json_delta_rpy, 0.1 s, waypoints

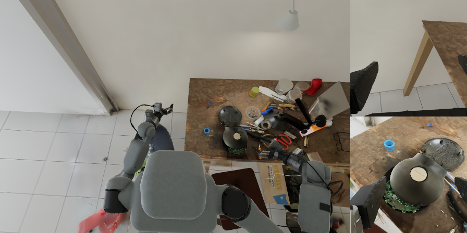R 308 -444 242, 61 49 -62, 68 -73 8, 79. L 597 83 134, 83 -32 -46, -20 -94 27, 88. Camera -22 -10 1233, 43 3 -90, 4 -100 -1

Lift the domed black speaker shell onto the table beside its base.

{"right": {"position": {"x": 0.4, "y": -10.0, "z": -30.0}, "rotation": {"roll": -3.0, "pitch": 0.7, "yaw": 8.0}, "grip": 0.63}, "left": {"position": {"x": -46.6, "y": -82.1, "z": 0.0}, "rotation": {"roll": -4.3, "pitch": 6.7, "yaw": -3.9}, "grip": 0.79}}
